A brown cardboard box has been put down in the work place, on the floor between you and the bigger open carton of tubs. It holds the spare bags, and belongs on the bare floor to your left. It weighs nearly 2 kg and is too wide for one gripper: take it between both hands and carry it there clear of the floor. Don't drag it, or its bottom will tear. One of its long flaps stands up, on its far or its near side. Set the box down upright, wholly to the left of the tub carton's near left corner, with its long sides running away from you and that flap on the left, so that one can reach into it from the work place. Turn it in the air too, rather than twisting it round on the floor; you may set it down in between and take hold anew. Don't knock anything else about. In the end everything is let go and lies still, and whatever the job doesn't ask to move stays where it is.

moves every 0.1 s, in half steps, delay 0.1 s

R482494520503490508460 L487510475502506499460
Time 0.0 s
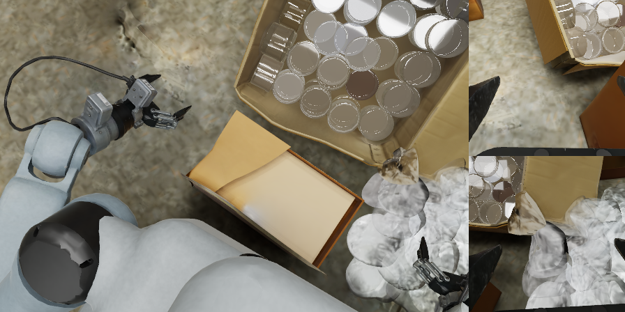C580 R607707239524559577596499471102e531658112 L464708323559558556569498428102e390661195

R464490540505480514460 L474520450502510496460
R470490538504482512460 L464528449500508497460
R468492537504482512460e575484492 L464528449500508497460e486434473
R459494543504480517460e591478490 L467528443500510497460e481426477
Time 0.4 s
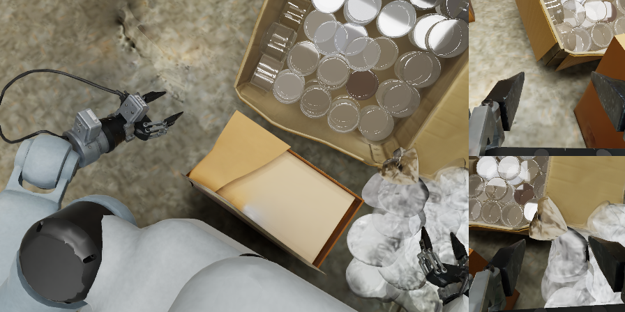C580 R601705246510558581598508482055e539659112 L460710315565554553564498423056e391654189

R465500534500482514460 L468534444499508498460
R467500533500482514466 L473532443499510496465
R460496540501478516479e597482510 L475532437499512496478e490450490
R466498536499480513494e598470507 L475530447499508498492e482448498
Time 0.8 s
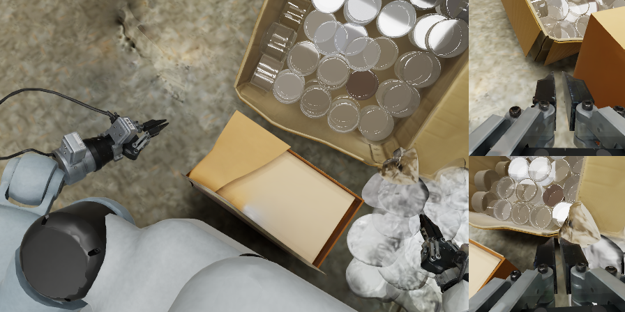C580 R593703254492556582598520496003e555657112 L456714304571551549558498418004e389643185

R464504532496480512500 L480532443498508497500
R459504539497480517500 L485534437501510494500
R464500535498482514500e596468528 L484534445499508496500
R464500535495482513500e609452534 L494534446498508497500e481470511
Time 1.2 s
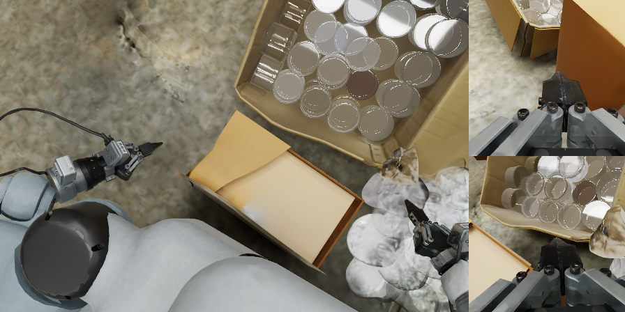C580 R585703262474555579595530510000e573654117 L453720293576548544551497414000e388636184

R454508535493478515500 L506536439499512496500e477472516
R463506531495480513500 L509534443499510496500
R463506531495482513500e599444558 L517532447499510496500
R456508535493480515500e619416580 L531528444499512496500e491498509
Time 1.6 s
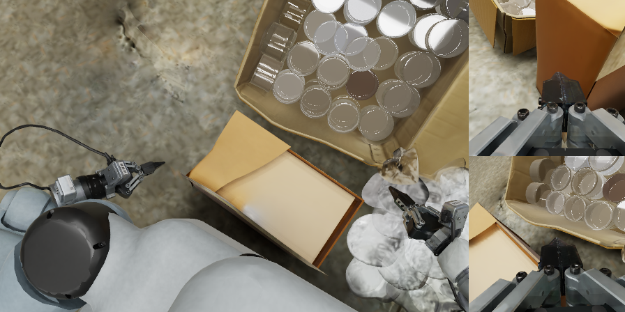C580 R576703268458554573589540521000e593646125 L454726282580546538545496411000e386633185

R462514526491480509500 L530524452499510496500e488496514
R467520526490480510500 L536520453499510496500
R460520533489478512500 L542518449501510494500
R464516532491480511500 L542512459500508493500
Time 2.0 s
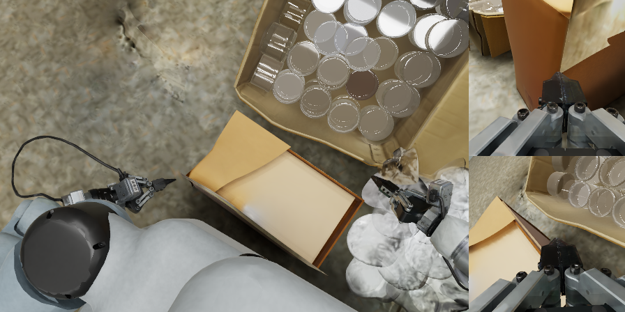C580 R567705274443554562581550531000e609638140 L461730272584543532537496407000e385634186

R463512541494482512500e509582565 L545508459498510494500e494506509
R462520539491480511500e522554580 L553504458499512496500e491504511
R467520533491482511500 L550498463501512494500
R469524532490482510500 L552494463501512494500
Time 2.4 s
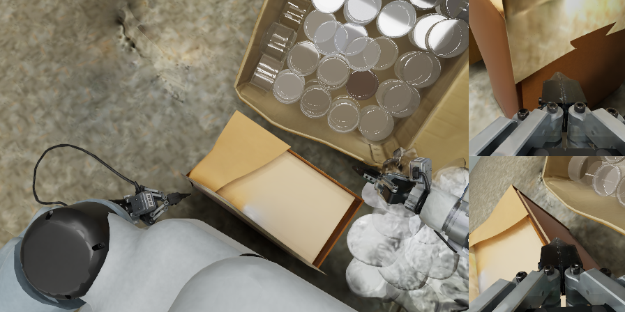C580 R559709280431552550571559538000e612653153 L470732264588541525530494405000e385636187

R463534531487480509500 L557496460501512494500
R468530527487482506500 L554494465498510494500
R471532525486482505500e532482597 L555496467498510494500e492512513
R470534523486480505500 L555496467499512496500e490512517
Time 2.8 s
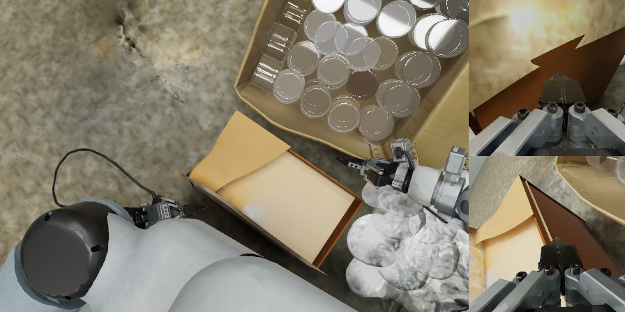C580 R551714285422551536562567541000e618654170 L480732257591538518522493403000e385638187

R472534522489480505500 L552494466499510496500
R488522514492490503500 L532494483500506497500
R492520510493494500500e509484548 L525496487500504497500
R487518509493492500500e508482553 L527498486500506497500e490508514
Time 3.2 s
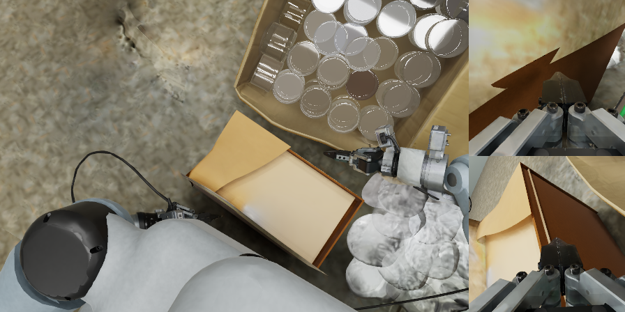C580 R546719289417550524555572543000e621653186 L487731251592536512516493402000e385640189

R485518510493490500500 L529496485e490508517
R490514510494492502500 L522496487499504498500
R493514507496494501500 L519496489
R495512506496496501500e505478535 L514498492499504498500
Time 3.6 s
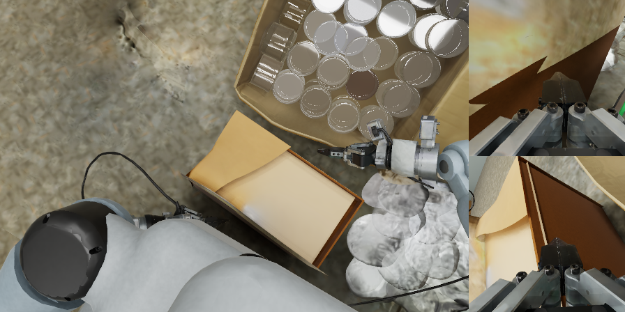C580 R543722290415550516552574543000e622651194 L492731249593535510513492401000e384641190

R493508505e508470536 L514498492
R498512504497496500500 L513498494
R495512503497494500500 L513498494499502498500
R495510506 L514498495e494506512
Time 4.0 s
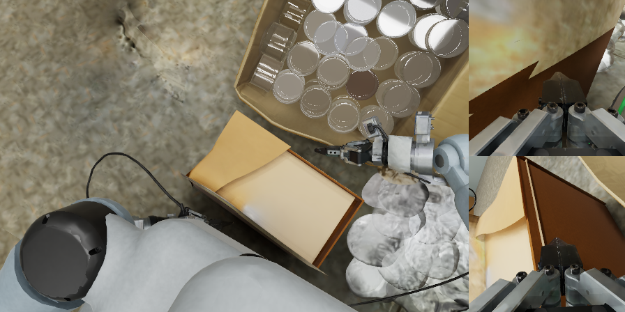C580 R542724291414550513550575543000e622648200 L494731247593535508511492401000e384642191

R498504504e503480522 L508498497e494504512
Re504480517 L503500498
R503504498
hold
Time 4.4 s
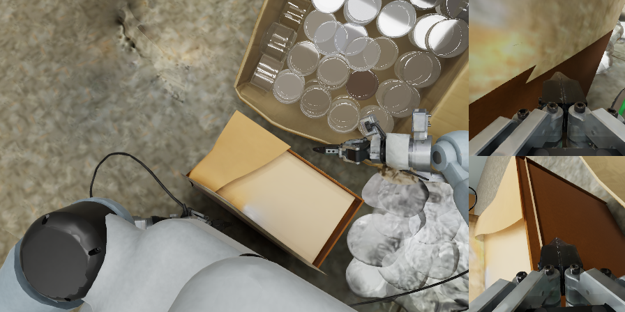C580 R541724292414550512550576543000e623646203 L495731247594534507511492401000e383643192

hold
hold
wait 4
R495516493 L504504502
R492532486498498501500 L508510504
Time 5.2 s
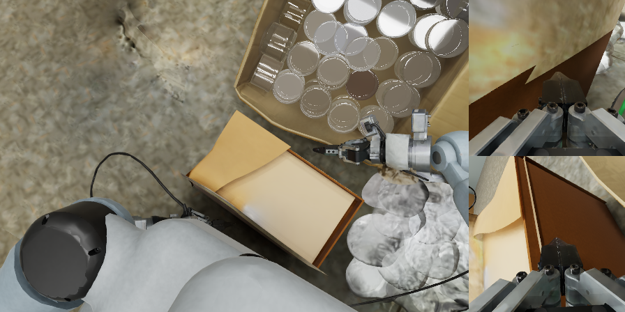C580 R541725292414550512550575543000e622646203 L496731247594534507511492401000e383643192

R490544478e498502514 L506516505
R489544481e499498516 L506518505
R495542482 L506518505
R494536485 L505514504
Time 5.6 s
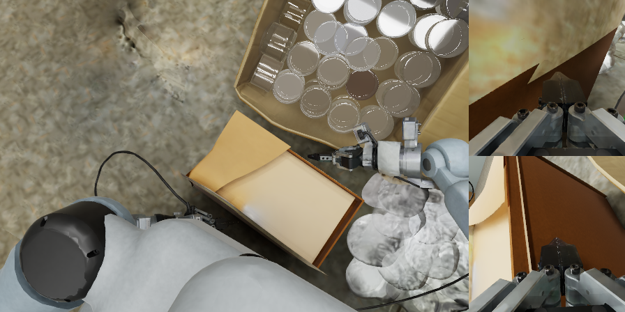C580 R539732288414549511549576543000e622646205 L497733248594534507511492401000e384646193

R494528487 L502512503
R489512488e501490509 L505504507
R489496491e506480508 L505494511
R482486488 L509484516
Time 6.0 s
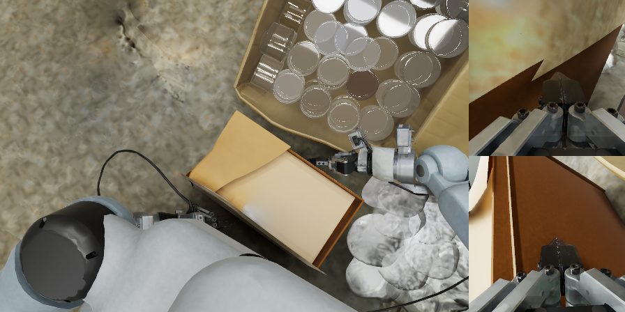C580 R538736286414549511549576542000e622647205 L498735249594534507511491401000e384648193

R479482488 L509478520
R486490490 L506484515
R489492491e501492504 L503492508
R489494491e500494507 L502494506
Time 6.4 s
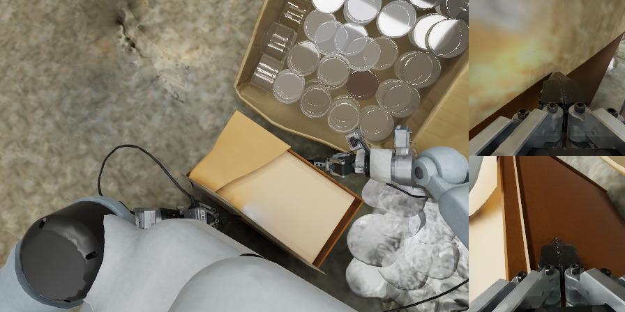C580 R537734286415551512551575543000e623644205 L499733251593535507510491401000e384648194

R489494491 L502494506
R490496492 L502494506
R490496492 L502494506
R489496491 L502494506
R489496491 L502496506
R485494489 L505490511
R481492484 L508484514
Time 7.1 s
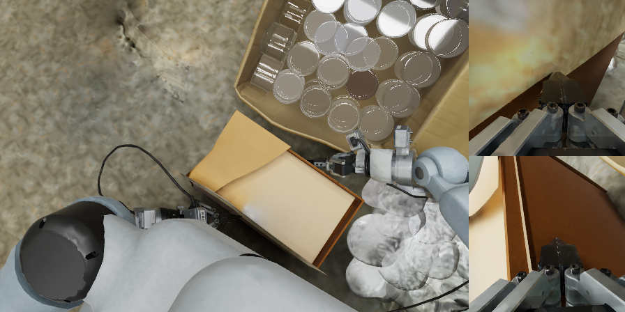C580 R537734285415551512551575543000e623643205 L499733251593535506510491401000e383648194

R475488481 L511478519
R469482480e505482507 L513472522
R466476480498494504500e504478512 L514466524504496495500
R466470480497492507500 L516462523504496495500
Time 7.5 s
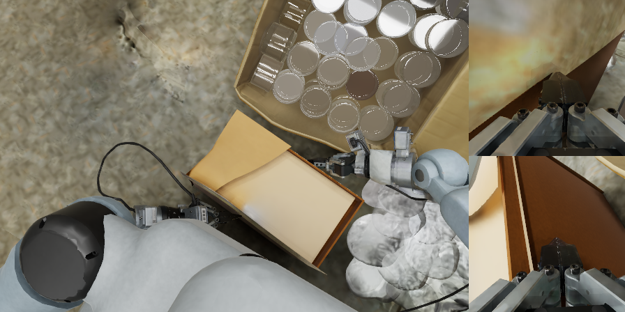C580 R537734286416553514553573542000e624642205 L499732252593537505510490401000e383648195

R462466480499494508500 L518458519505496494500
R462464480497494510500 L517456517505498494500
R462460478497492510500e504478509 L516452516505498494500
R464456476497492510500e504474509 L516448516504498492500
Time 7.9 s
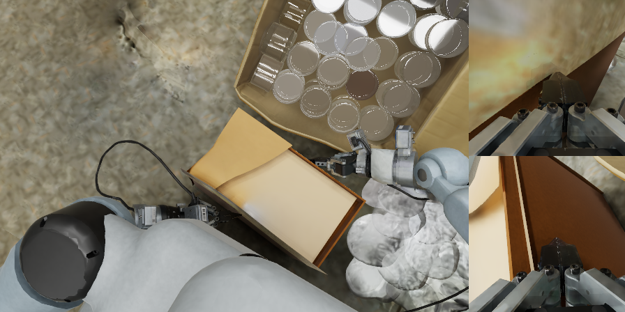C580 R537732286417554514554573542000e624639205 L499730252592538506510490401000e382646194

R464454476499492508500 L516446516504496492500
R464454476497494510500 L516446516504496492500
R462454478497494510500 L516446516504496492500
R463456479498492511500e502474510 L516448516504498495500
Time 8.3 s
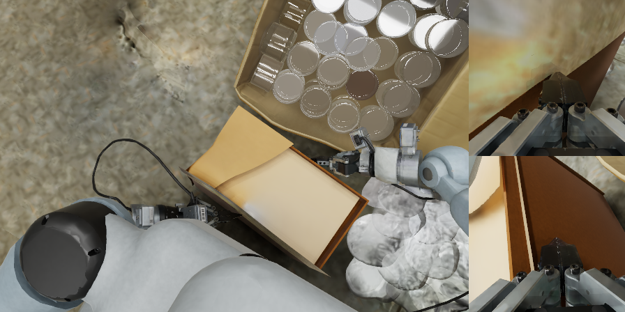C580 R537727285417554514554573542000e625634205 L499724252593537506510490401000e382643194

R462464480498492511500e502480513 L516460516504498495500
R462474478497492510500 L516466516504498492500
R463480475497492510500 L515474514504496492500
R463480475497492510500 L515474514504496492500
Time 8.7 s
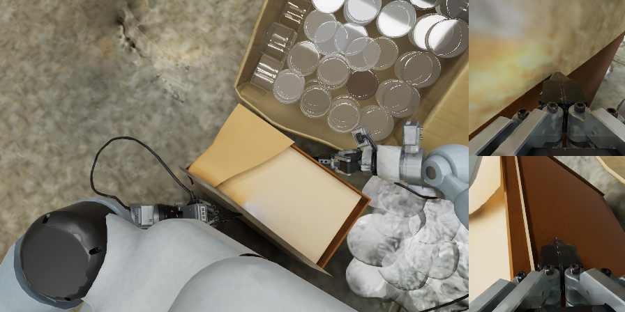C580 R537724286417554514554573542000e626631205 L499722252592538506510490401000e381641194

R463480475497494510500 L513474515504496492500
R462480478497494510500 L513474515504498492500
R462480478497492510500 L515476514503498493500
R462480478497492510500 L515476514503498493500
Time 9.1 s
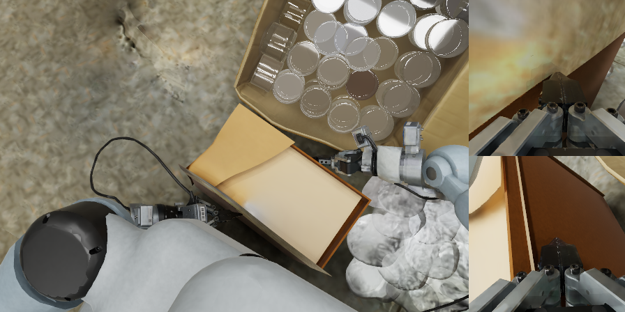C580 R537724286417554515554573542000e626631205 L499722252592538506510490401000e381641193

R462480478497492510500 L515476514504498492500
R462480478497492510500 L515474514504496492500
R462480478497492510500 L515474514505496494500
R459480480497494510500 L511476516504496495500
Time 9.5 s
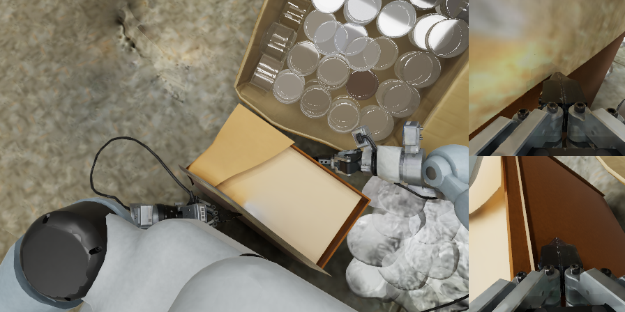C580 R537724286417554514554573542000e626631205 L499722252592538506510490401000e381641194

R456480482497494510500 L508474519503498493500
R441480492497494510500 L492474530503498493500
R427480500497494510500e492500537 L478476538505498494500
R411480506500496510500e489502547 L462480546507498495500
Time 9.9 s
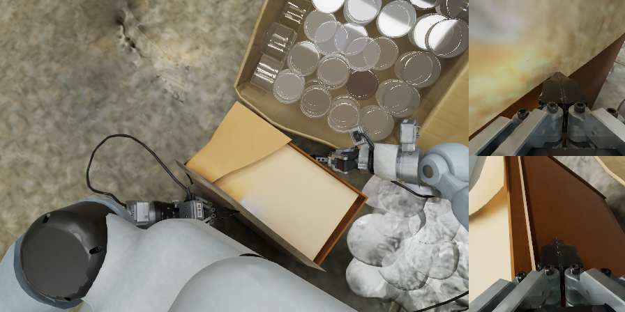C580 R535724288417554515555573541000e625632207 L497721254592538506510490401000e380640195

R405480508499496508500 L453480552504498495500
R417480500499494508500 L465482544
R415476501500494510500 L462484544
R407474507498496511500 L457484550503498498500
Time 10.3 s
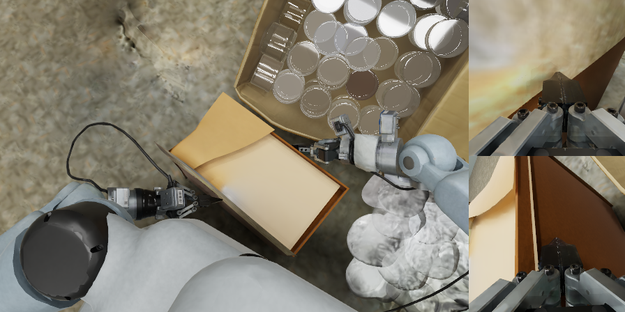C580 R525724294418554518556572541000e623632214 L487721261593537506510490401000e376637199

R406474505498494511500 L453488552
R405472508498494511500 L453486552
R404472509498496511500 L451484556505496497500
R407472507500496510500 L456486553505496497500
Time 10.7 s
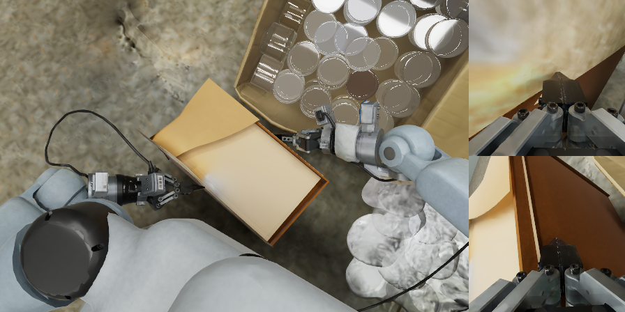C580 R515724301418554520557572540000e620635221 L476721269592538506510490401000e373635204

R407472504500496510500e478510545 L456486555
R404472506500496510500e474510547 L453484558503498498500
R410472500499494508500 L456486555
R412472500498494511500 L456486560
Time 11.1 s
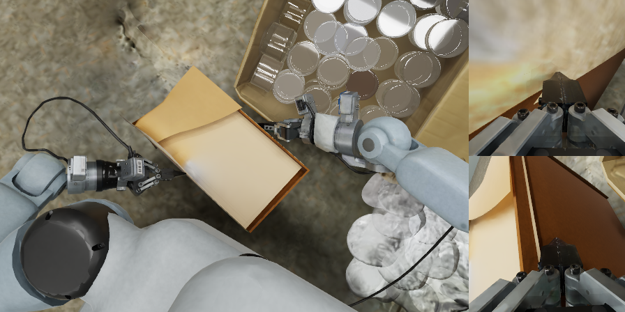C580 R505723308419554524559571538000e616637228 L465721277592539506511490401000e371633209

R409470505498494511500 L455484561503498498500
R413472505500496510500 L459486560504498499500
R415470504500496510500 L462484564506496498500e495514521
R415470504500496510500 L461484566505496497500e494518523
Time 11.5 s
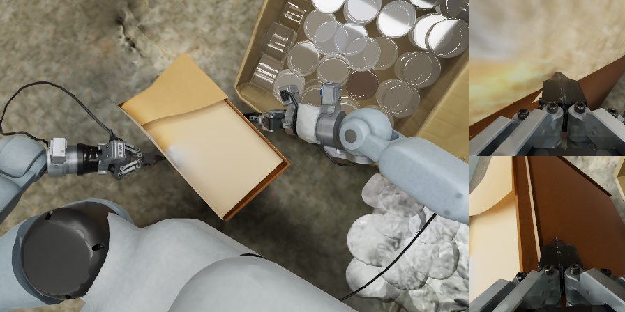C580 R497723313420554526560571537000e612640235 L455720286591540507512490401000e368633215

R419470503500496510500 L464484567505498497500
R421468502501496512500 L465486569504498499500
R419466503501496512500 L466484570
R422466501500496510500 L471484567
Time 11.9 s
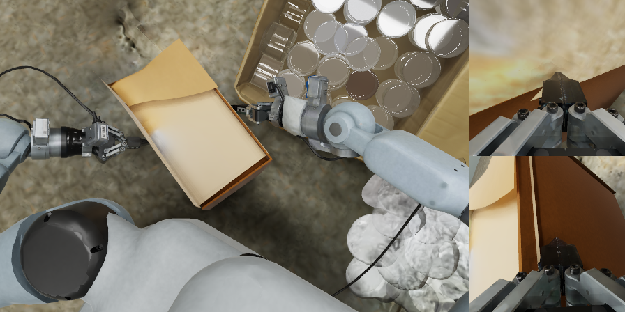C580 R490723319421554529561571535000e608642239 L446720296591541508513490401000e367635220

R425464501500496510500 L473484570
R425464501501498512500e476528514 L473484573503498498500
R427464500502498510500e476532512 L476484570
R430462498502496510500 L482484571504498499500
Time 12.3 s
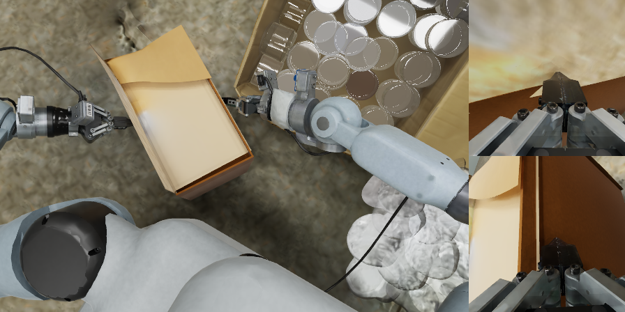C580 R485723323423555532563570533000e605645242 L438720308590542509514490401000e365637229

R432460501502498510500 L484484575
R435456504504498512500 L488482570
R437458500504498512500 L492484569502500499500e494492565
R438458502502500510500e481524508 L495488569e496486571
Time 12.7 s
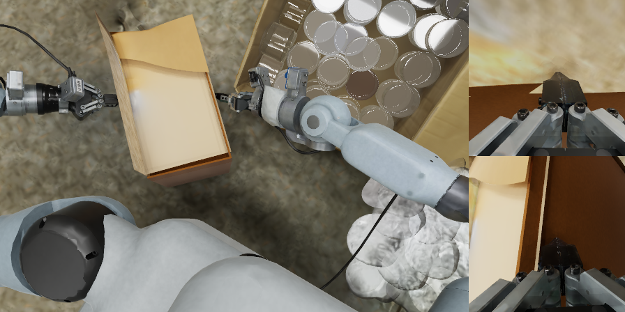C580 R481723326424555535564570531000e602648244 L432719322590543511516492402000e365638238

R442456504502500510500e482524505 L499490564
R441454502505500511500 L500492563502500499500
R443454506505502511500 L505492567
R446454506505502511500 L509490565500500500500
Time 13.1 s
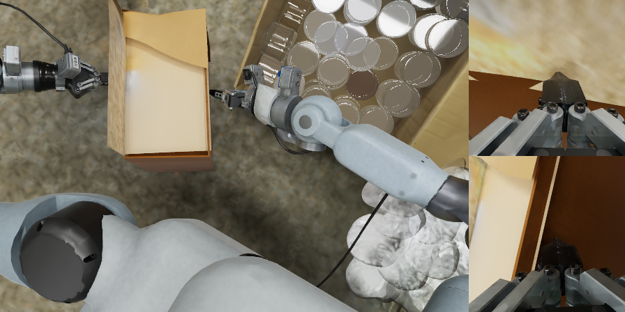C580 R478722329426555539566570528000e600651244 L430719335589544513518492402000e365637251

R447454508505502511500 L513492564e509486569
R449454514506504508500 L517494566500500500500e513482574
R453454516506504508500e481524504 L517496559
R454454518507504510500e481528501 L520496549498500501500
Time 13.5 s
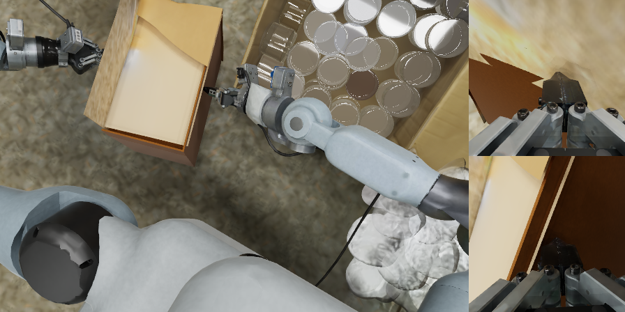C580 R475722330428555542567570525000e598653245 L431718350588545515521492403000e367635264

R461456520507506510500 L523498540
R464458522507506507500 L525496532
R466456521507504507500 L520496522498502501500
R469454515507502510500 L515496507
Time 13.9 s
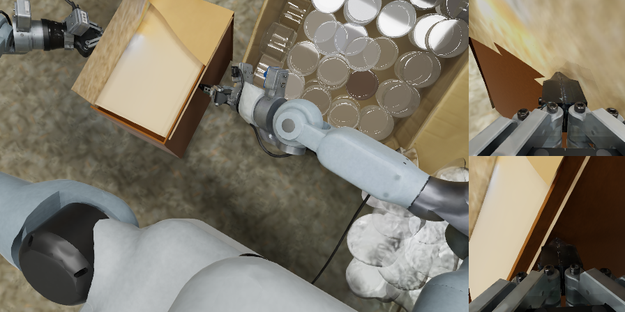C580 R472722332430555546569569523000e596657245 L433719360587547517523492403000e369634273

R473456517507502510500 L517496500
R477462519507504507500 L521496502498506497500
R500500500500500500500 L500500500500500500500
R500500500500500500500 L500500500500500500500
